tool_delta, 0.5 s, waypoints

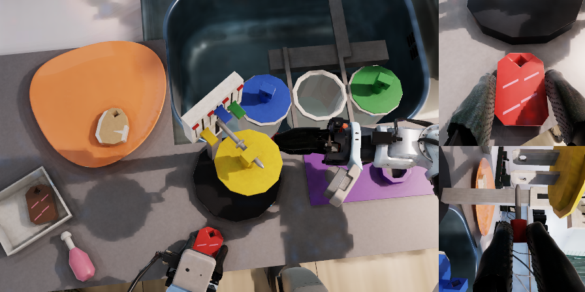R 92 658 187, -99 9 8, -9 -100 1, 13. L -22 775 36, 29 57 77, 93 1 -35, 42. Camera 803, 0 97 26, 100 0 0

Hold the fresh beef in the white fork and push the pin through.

R500500500500500500490 L507488497487499507489
